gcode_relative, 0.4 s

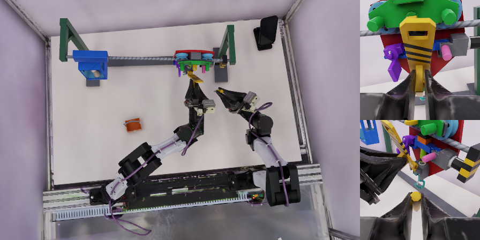R 348 -172 267, 67 70 26, 72 -69 1, 12. L 391 -75 279, 93 -9 37, 0 -97 -23, 10. Camera 40 21 1391, 19 -3 -98, -10 -99 1

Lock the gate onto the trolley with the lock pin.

T1 G91 G1 X0.0 Y0.0 Z0.0 A0.0 B0.0 C0.0 S0.0
T2 G91 G1 X0.4 Y1.0 Z-0.1 A-0.5 B0.1 C0.0 S0.0
